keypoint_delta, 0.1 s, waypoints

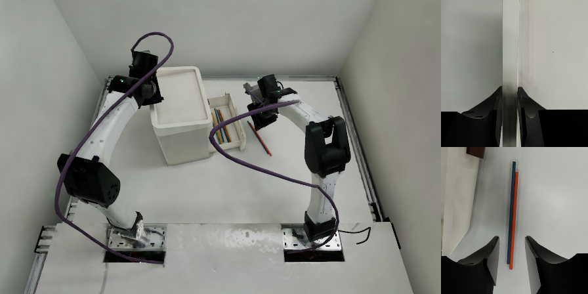R 163 867 602, -21 91 36, 87 0 49, 30. L -239 688 591, -18 70 69, 97 0 25, 15. Camera 950, 0 87 50, 100 0 0

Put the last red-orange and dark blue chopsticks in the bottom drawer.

R495520497502502502513501501 L498505501489502494519502502
